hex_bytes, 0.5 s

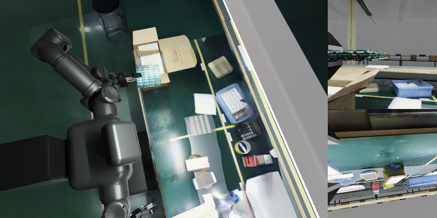R -57 1131 -210, 84 34 43, 38 -93 -1, 58. L -145 924 508, 97 3 24, -2 100 -2, 16. Camera 1213, 0 95 32, 100 0 0

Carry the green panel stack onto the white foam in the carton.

8008008008008008007314F58578D86C37B0819FFF
